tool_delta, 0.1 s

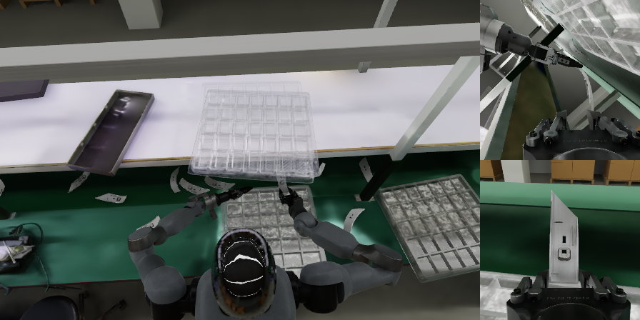R 211 1335 723, -18 47 87, 98 1 20, 42. L 27 1282 698, 94 0 35, -24 75 62, 29. Camera 1429, -2 83 56, 100 2 0

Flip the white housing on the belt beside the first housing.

R483444467510508496484 L500500500500500500501
